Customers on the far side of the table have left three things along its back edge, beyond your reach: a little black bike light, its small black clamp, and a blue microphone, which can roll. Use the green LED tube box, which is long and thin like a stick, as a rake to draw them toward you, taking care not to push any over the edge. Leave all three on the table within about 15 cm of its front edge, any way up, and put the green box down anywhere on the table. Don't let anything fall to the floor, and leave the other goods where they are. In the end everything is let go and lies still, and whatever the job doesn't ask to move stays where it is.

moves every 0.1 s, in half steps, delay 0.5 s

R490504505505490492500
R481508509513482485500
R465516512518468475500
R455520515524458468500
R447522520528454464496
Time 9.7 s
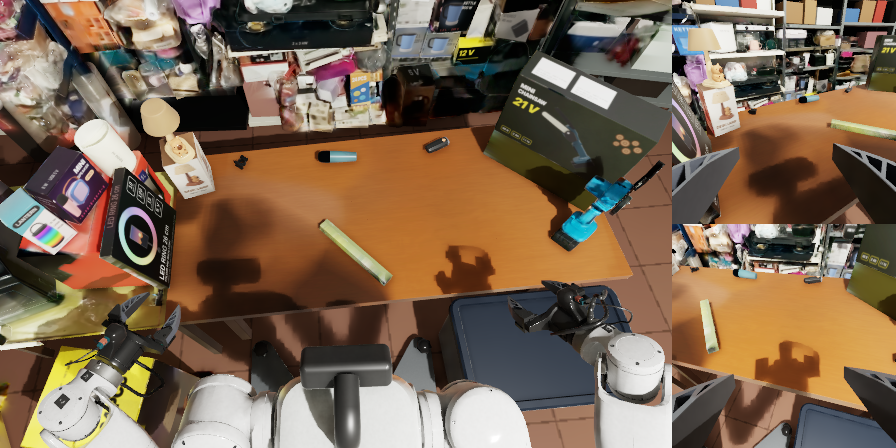C562 R603727326469559574592499539089e597695205 L398725324537526589592499461090e431741222

R445524522529452462500
R445526522529450462495
R445526522529450462500
R447528522529452462500
R447528522531452462500
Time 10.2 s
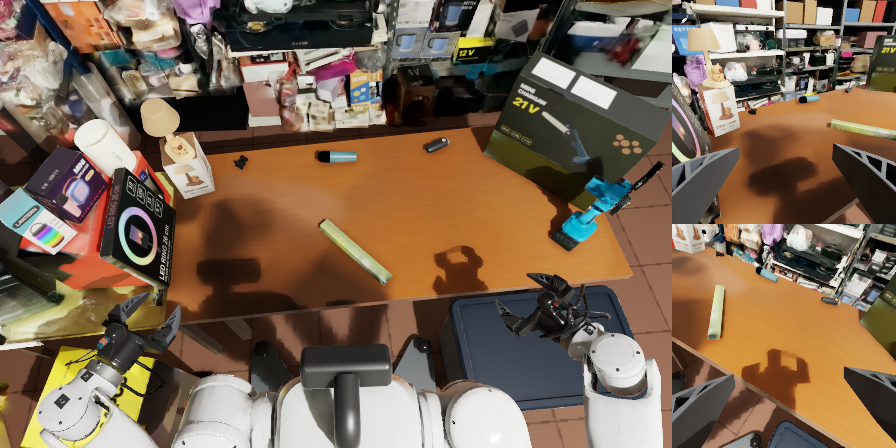C562 R596730329462554575576472559089e598696206 L398725324537526589592499461090e431741222

R449530522531450462500
R449530522529450462500
R448530524529452462495
R448530524529452462495
R447532522529450462500
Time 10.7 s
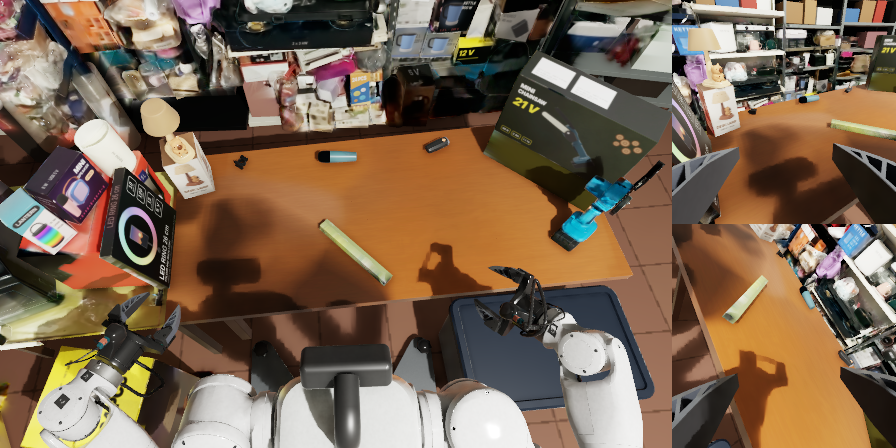C562 R582736335448550569527433569083e604698212 L398725324537526589592499461090e431741222

R447532522529450462500
R447534522529450462500
R447534522531450462500
R447536522531450462495
R447538522529450460495e538454584
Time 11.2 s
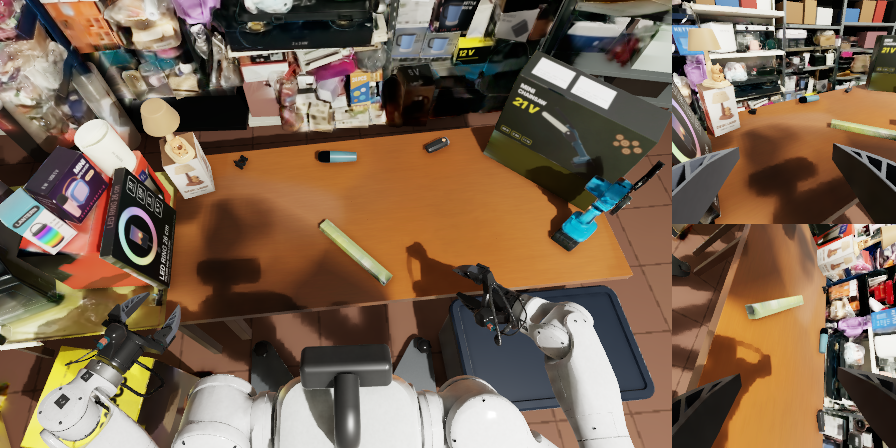C562 R569744340438554557470416546079e611703223 L398725324537526589592499461090e431741222

R447538520529450460500e541430595
R447544514527448458500
R449546516527450458500
R451544517529450458500
R455544513525452460495
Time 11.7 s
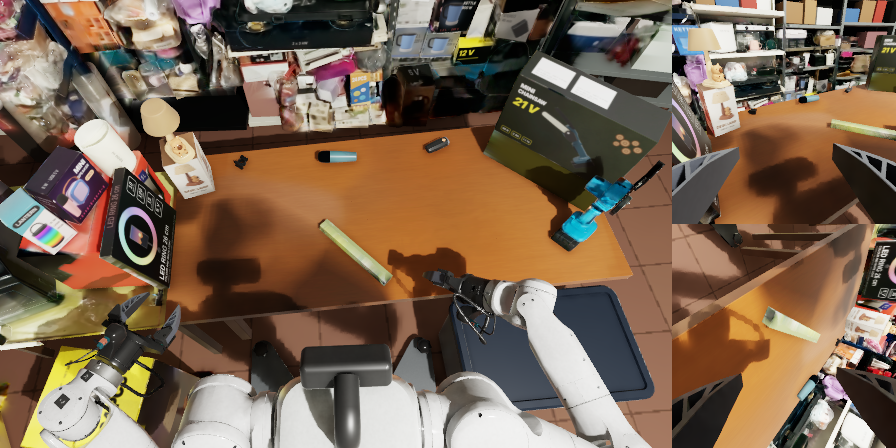C562 R556753346436562546430429499076e617703240 L398725324537526589592499461090e431741222

R459544509524456464495
R470534506516468473495
R478522506511478481500
R490510507507488491500
R498504502
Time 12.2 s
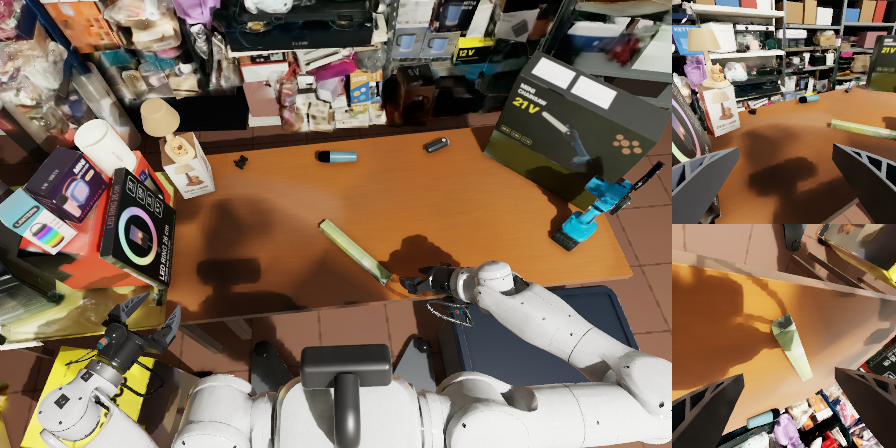C562 R543763352443573538421465449073e623683268 L398725324537526589592499461090e431741222

hold
hold
hold
R490522505
R478542507
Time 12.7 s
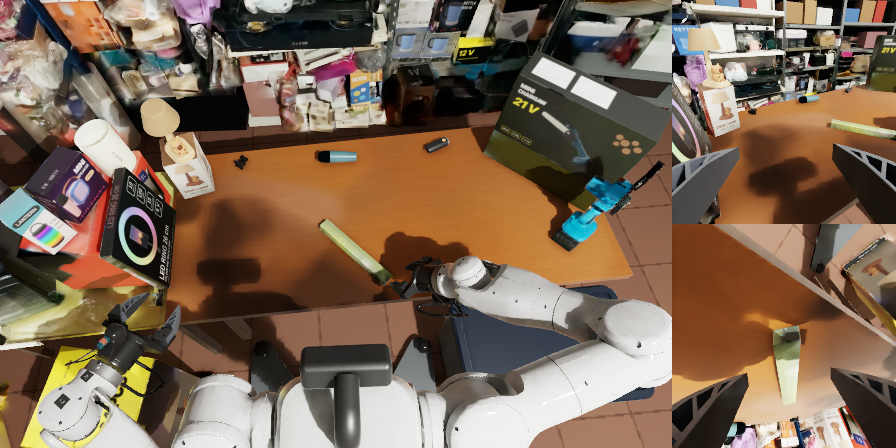C562 R537769354448578536430485430068e617672287 L398725324537526589592499461090e431741222

R475554510
R473554512
R475546514498500498487
R477536512498500498487
R483526513500500500482
R487522509500500500488
R492512507500500500460
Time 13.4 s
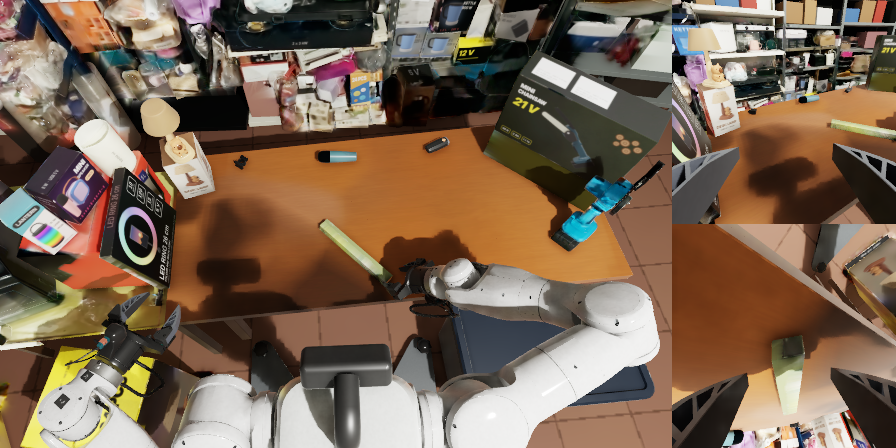C562 R533777356448578536430486430068e613673295 L398725324537526589592499461090e431741222

R496502502500500500460
R500498502500500500469
R500498502500500500475
R500498502500500500475
R500498502500500500475
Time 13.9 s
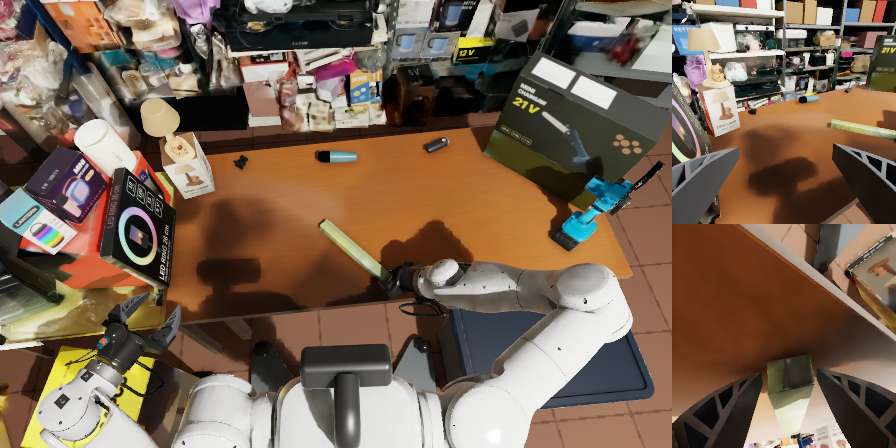C562 R529785359448578535430485430038e607676304 L398725324537526589592499461090e431741222

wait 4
R500476500
R498450500
R498420500498504506490
R500402498497506510490
R500434504490514527490
R500472506483524541490
R507492510479528544490
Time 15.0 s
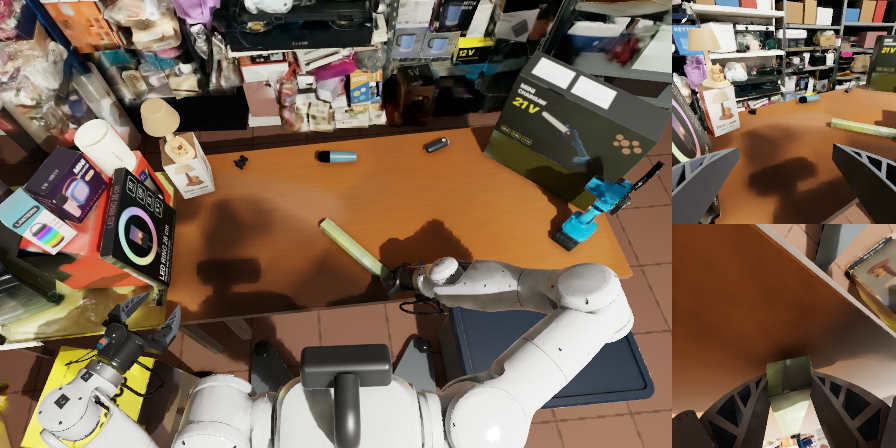C562 R529782359449579535430486430025e608676303 L398725324537526589592499461090e431741222

R503490510479528544490
R499486514479528546490
R495484514477526546490
R495478518477526544490
R494474522479528544490
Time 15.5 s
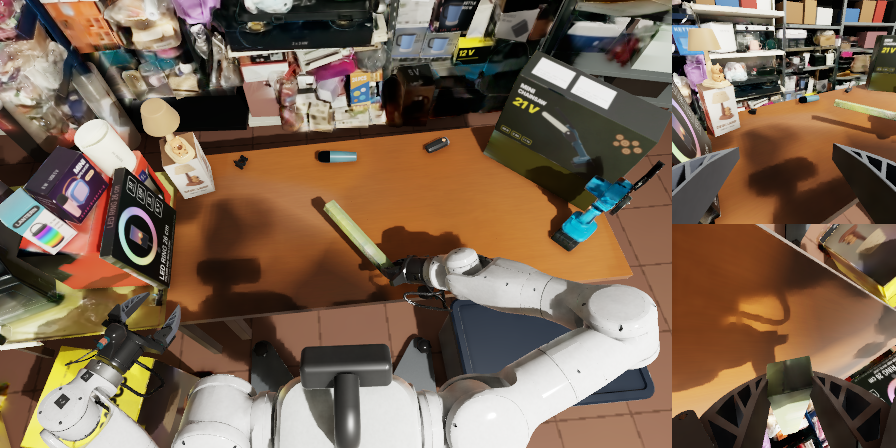C562 R528767359437569534428463442025e615674293 L398725324537526589592499461090e431741222

R492470527479528544490
R492468527479526546490
R494462534479526546490
R494462536479526544490
R497456540479526546490
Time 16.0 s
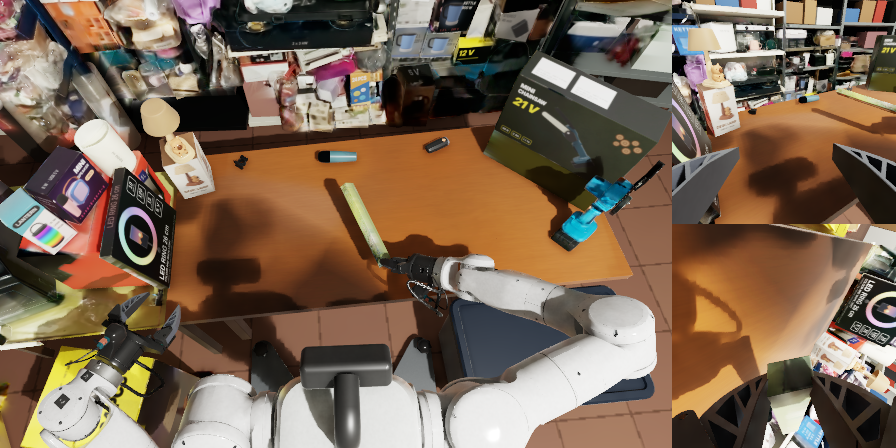C562 R527761364421546540441425470025e616680291 L398725324537526589592499461090e431741222

R499456542479524546490
R505452550479524544490
R508450554479526544490
R512448559479526546490
R516450561479524546490
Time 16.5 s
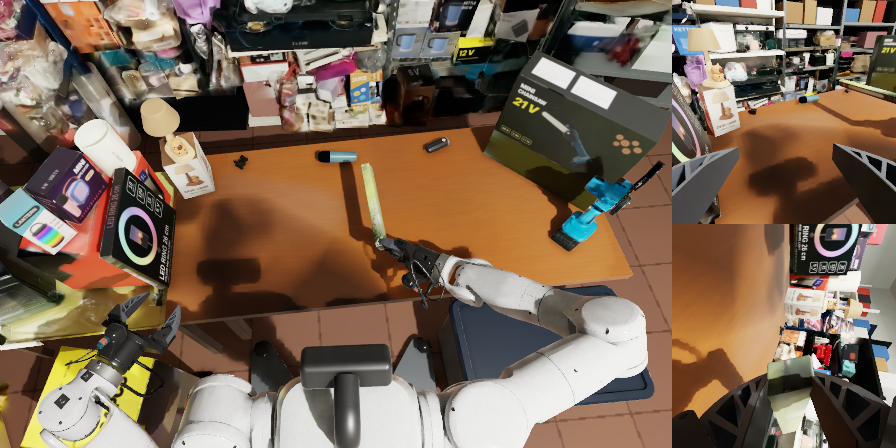C562 R526751373419521554474403499025e616684292 L398725324537526589592499461090e431741222

R525448568481524543490
R531450570479526544490
R537452574479526546490
R541454575481524545490
R552458581481526543490
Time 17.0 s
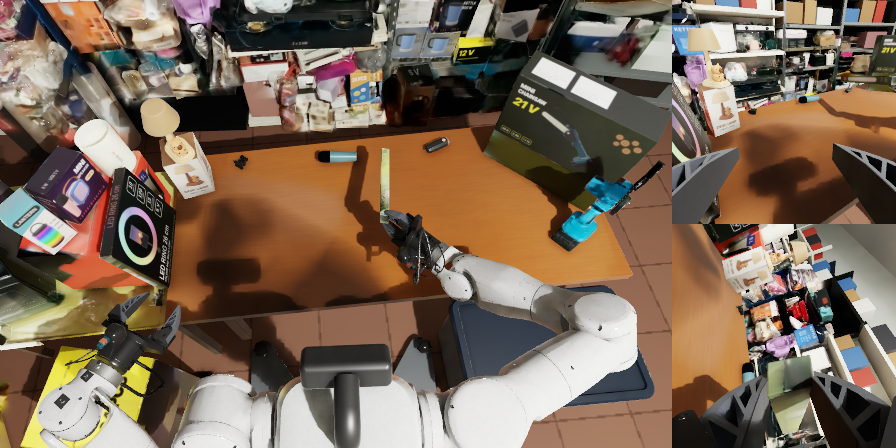C562 R528738388430502571518404521025e614686295 L398725324537526589592499461090e431741222

R558460582479526544490
R564466586479524544490
R570470587481526543490
R580478589481526545490
R582484589479526546490
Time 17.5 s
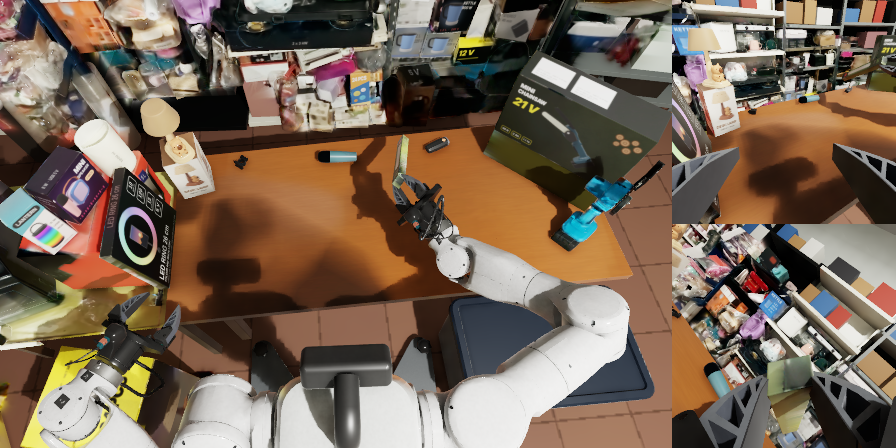C562 R539726407451492587561426528025e612687298 L398725324537526589592499461090e431741222

R594492590479526544490
R596494590481526543490e472520530
R596504582483526539490
R587508572484522535490
R564508552488516525490
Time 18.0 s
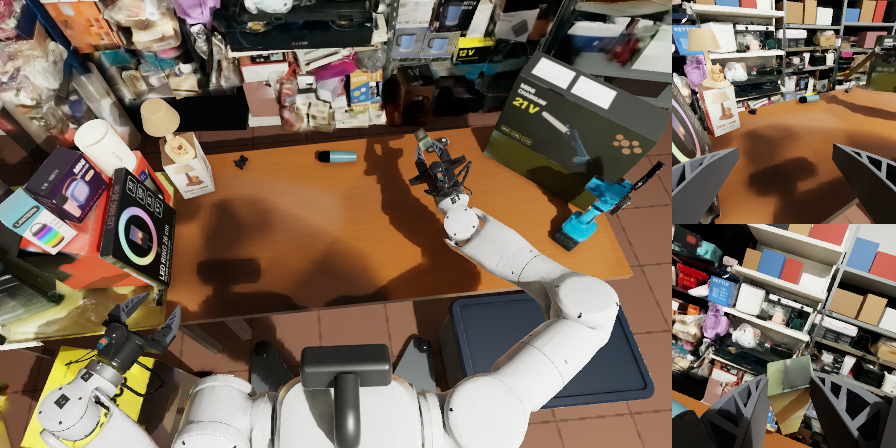C562 R558719430477496597591465521025e608688304 L398725324537526589592499461090e431741222

R547504535493510517490
R517504517497504508490
R506504504
R496504500
R498504500
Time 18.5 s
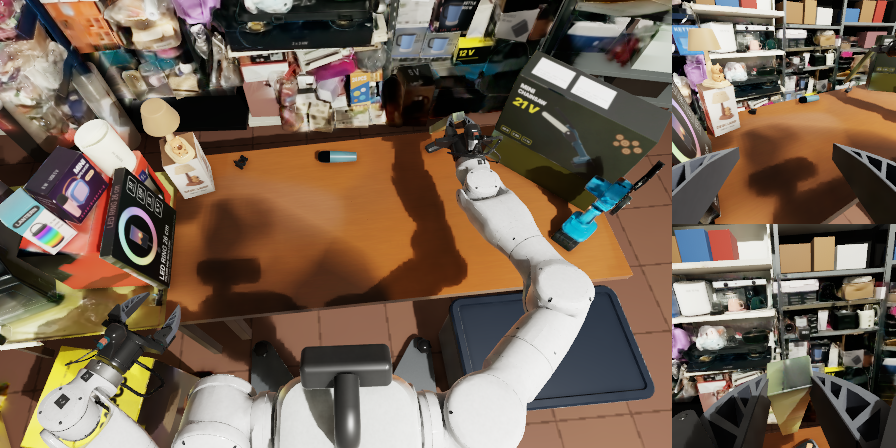C562 R582720450497509600600502502025e601691311 L398725324537526589592499461090e431741222

hold
hold
hold
hold
hold
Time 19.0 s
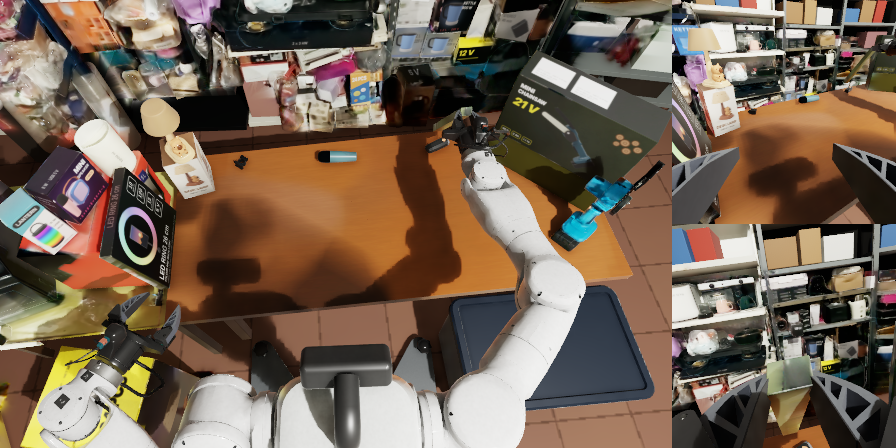C562 R586720454500511599600507499025e597692314 L398725324537526589592499461090e431741222

R494516506
R491532515
R490546523
R494548526
R498542522
R497534518
R500514498
R502500478496500498490
R508492465494498498490
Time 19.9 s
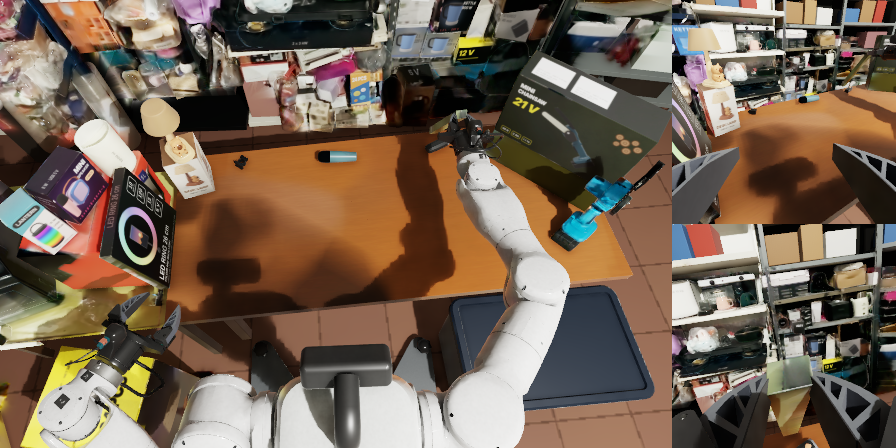C562 R584727457500511599600507499025e593695316 L398725324537526589592499461090e431741222

R507488461496498498490
R506492447494500498490
R506492437490500499490
R505490433490498499490
R507488431492498499490
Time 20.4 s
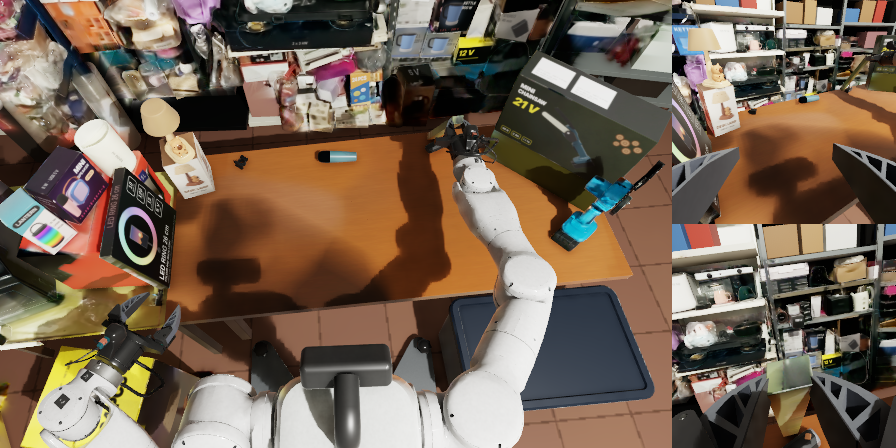C562 R584732457500513599600507499025e591697317 L398725324537526589592499461090e431741222

R509490429490500497490
R507490431490500497490
R506488439492500499490
R506492447494500498490
R505494462494500498490
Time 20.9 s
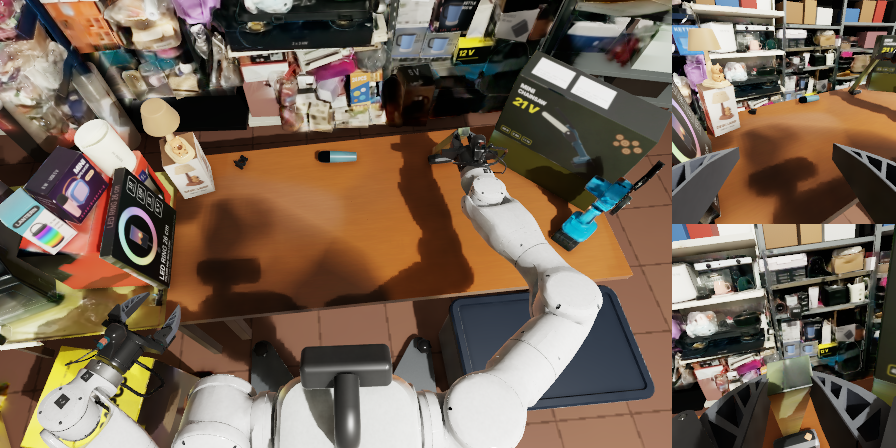C562 R586730442500520598600507499026e605692306 L398725324537526589592499461090e431741222

R502496472
R501496486
R502500494
hold
hold
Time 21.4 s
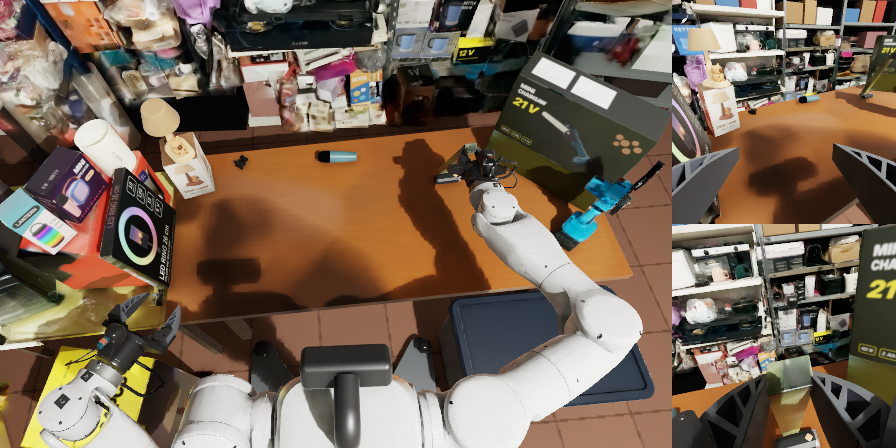C562 R587728427500528596600505498026e614688294 L398725324537526589592499461090e431741222

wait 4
R503498486498500500490
R506496470496500500490
R511494451492500501490
R512494439490500499490
R511492431490500499490
R509492427490500501490
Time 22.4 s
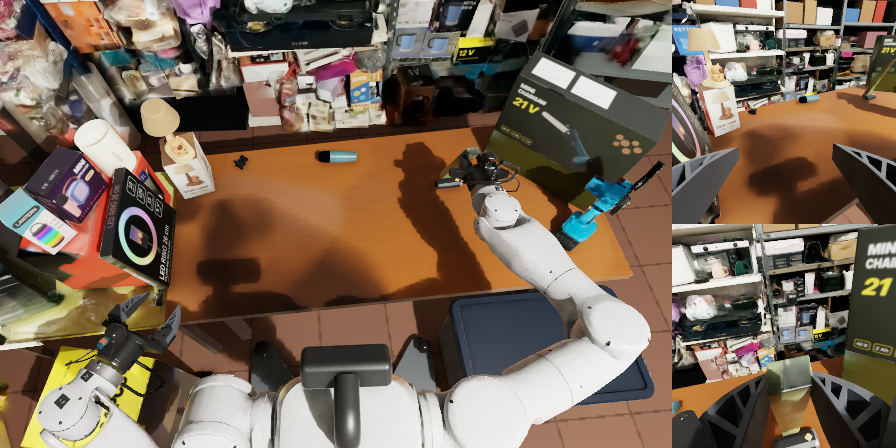C562 R588728424500529596600505498026e616687291 L398725324537526589592499461090e431741222

R509492425490500501490
R509492427490500499490
R509490427490500499490
R507492425490500501490
R507492427490500501490
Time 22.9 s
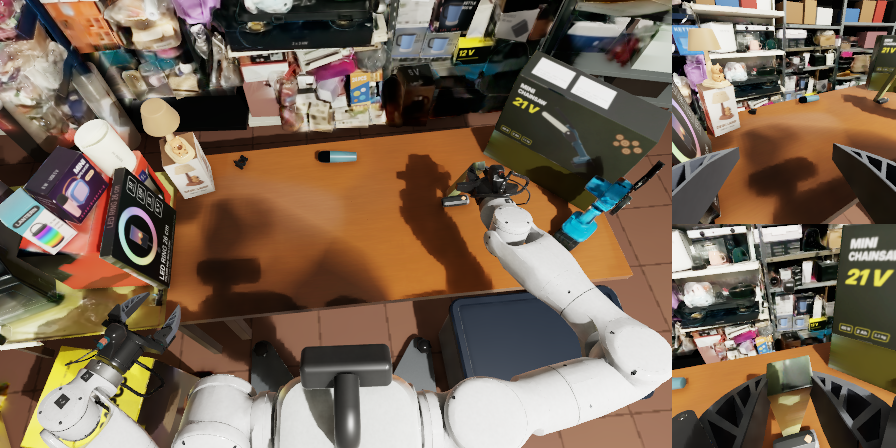C562 R590727410500537593600503498026e621685279 L398725324537526589592499461090e431741222

R509494427490500499490
R510494435492502499490
R508496441492502501490
R503496456494500500490
R502494470496500500490
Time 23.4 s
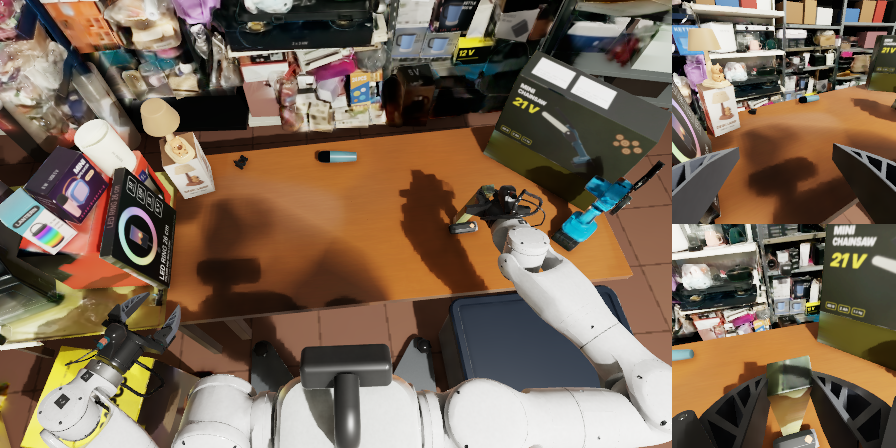C562 R592726391501546589600502498026e624684263 L398725324537526589592499461090e431741222

R499496486
R500498496
hold
hold
R495480516
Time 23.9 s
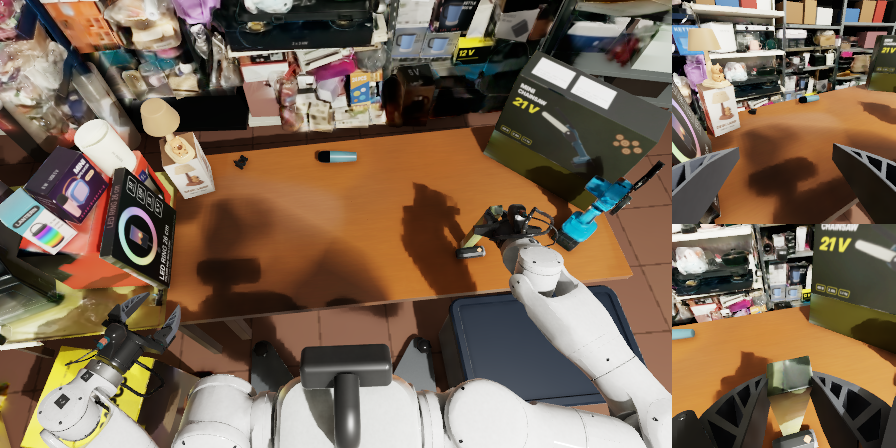C562 R594725376502553585600501497026e623684250 L398725324537526589592499461090e431741222

R494462530
R480442554
R464434567504500500490
R431448571510500501490
R412470568510502501490
R398486563508500501490
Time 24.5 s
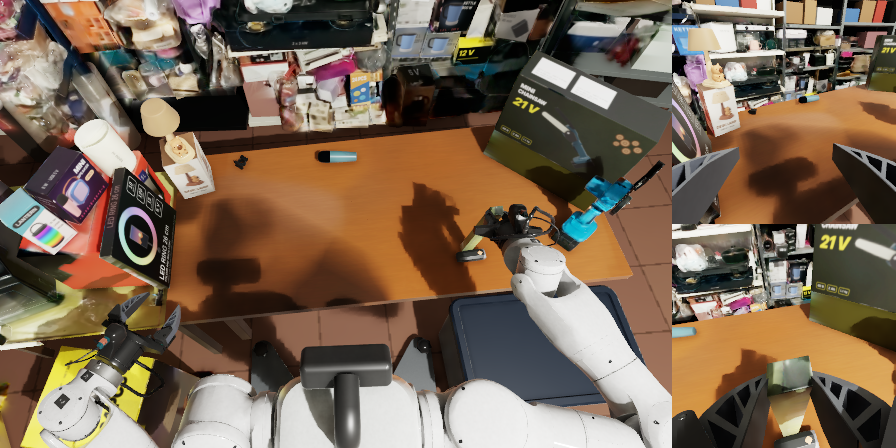C562 R594723377501554584600502497026e623684251 L398725324537526589592499461090e431741222

R398490563508500501490
R398494563508500501490
R398496563508500499490
R400498563508502499490
R400498565510502501490
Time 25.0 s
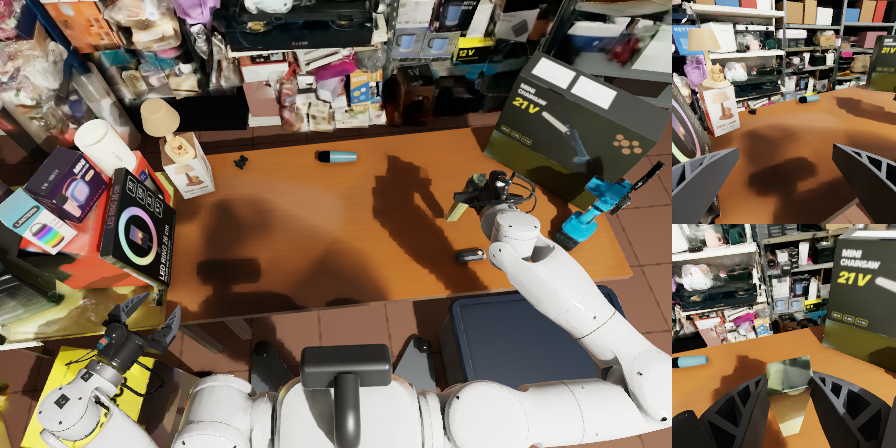C562 R580711393503548588600502495026e622682272 L398725324537526589592499461090e431741222

R398500565510500501490
R400504563508502499490
R400506563508502499490
R398506565510502501490
R400508565510502501490
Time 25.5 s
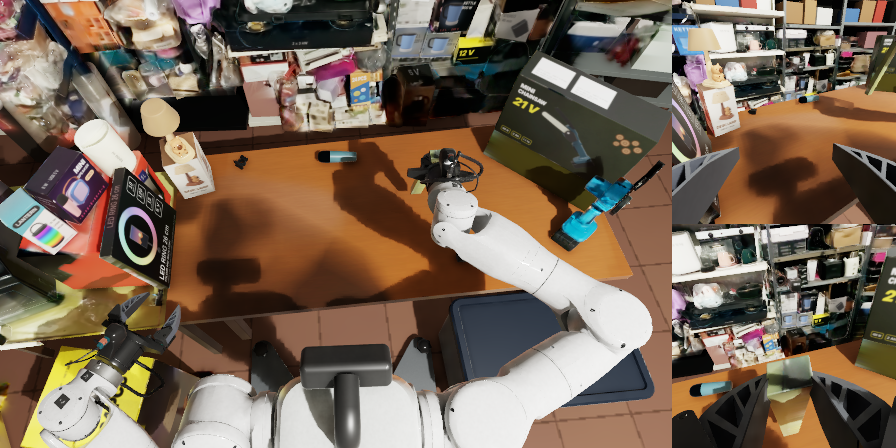C562 R556708409505540592600504492026e611681298 L398725324537526589592499461090e431741222

R400512563508502499490
R400514563508502499490
R398514565510502501490
R408516558508502501490
R416516554508504499490
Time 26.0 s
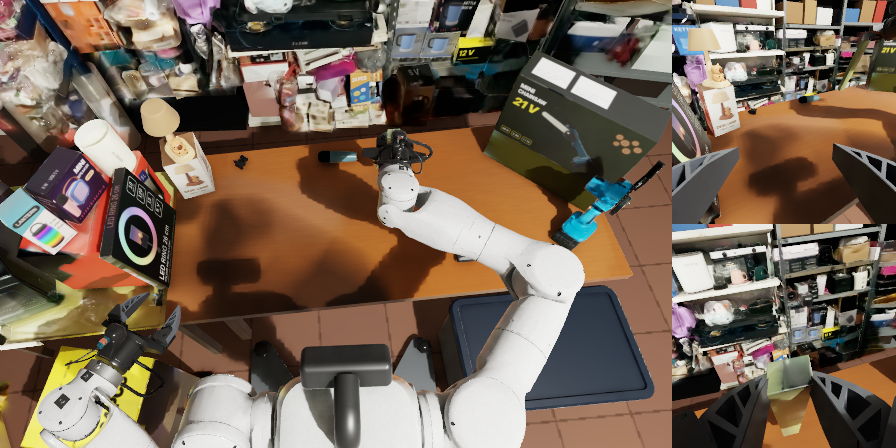C562 R531708426507531595599506491026e590683319 L398725324537526589592499461090e431741222

R439512540506504500490
R456512525
R481506513
R494504504
hold
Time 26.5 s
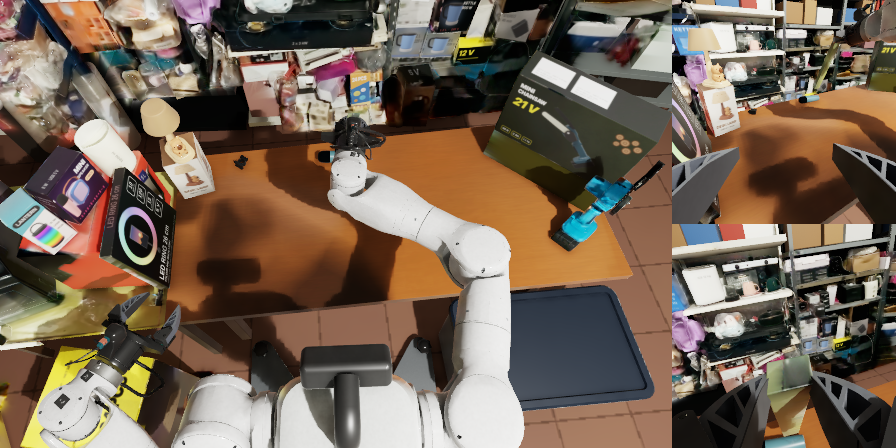C562 R507710442509523597599508489026e564686329 L398725324537526589592499461090e431741222

hold
hold
hold
hold
hold
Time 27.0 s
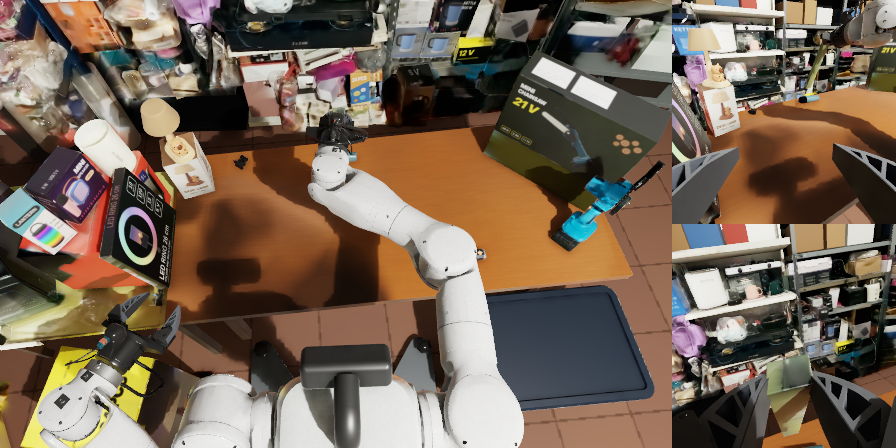C562 R499711447510521597599508488026e550688330 L398725324537526589592499461090e431741222

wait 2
R498518506
R499534510502500502490
R501548514
R499552518
R499550520
R499548520
R501540518
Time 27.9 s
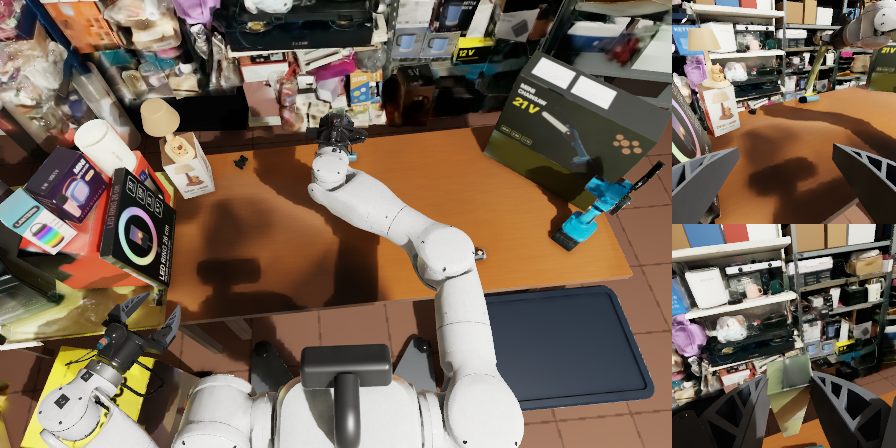C562 R499714448510521597599508488026e549689330 L398725324537526589592499461090e431741222

R503532516
R504514494498502500490
R504502474
R501494460496500500490
R501490456494500500490
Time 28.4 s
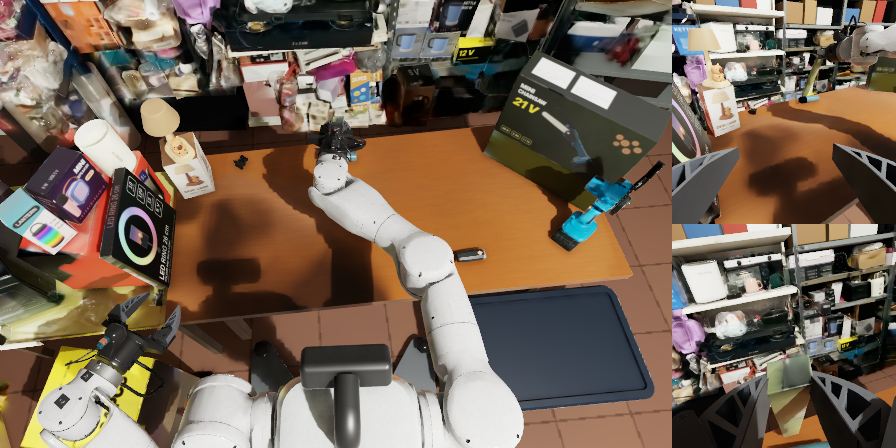C562 R499726452509521597599509489026e542695329 L398725324537526589592499461090e431741222

R500490444494498500490
R501490434494498500490
R503492430492500501490
R503490428492500501490
R501490428492498503490
